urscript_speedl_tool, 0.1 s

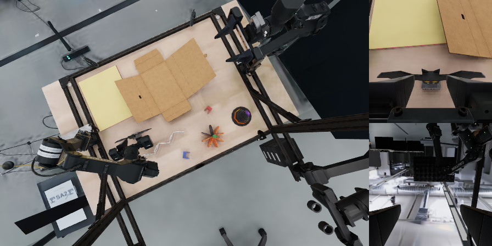R 124 494 288, -91 4 -42, 42 2 -91, 80. L -255 764 -5, -25 76 60, 93 1 37, 49. Camera 871, -1 100 9, 100 1 0

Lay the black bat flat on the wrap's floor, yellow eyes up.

speedl(in_tool([0.000, 0.000, 0.000, 0.00, 0.00, 0.00]), a=5) # right
rq_move(0) # right
speedl(in_tool([-0.021, 0.003, 0.022, 0.00, 0.00, 0.00]), a=5) # left
rq_move(104) # left
